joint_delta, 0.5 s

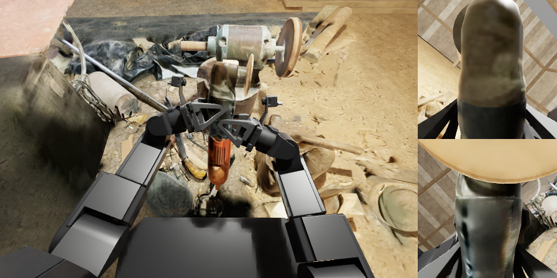R joints -5 1 5 -81 -74 52 51, 492 -9 552, 32 93 20, 75 -12 -65, 52. L joints 17 -7 -21 68 92 -56 -53, 517 -11 576, 11 -95 30, -75 12 65, 64. Torso joints 240. Base. Camera 217 24 936, 50 0 -87, 0 -100 1

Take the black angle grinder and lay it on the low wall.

R499501499501498499500459 L498502504512499507502447 B500500500
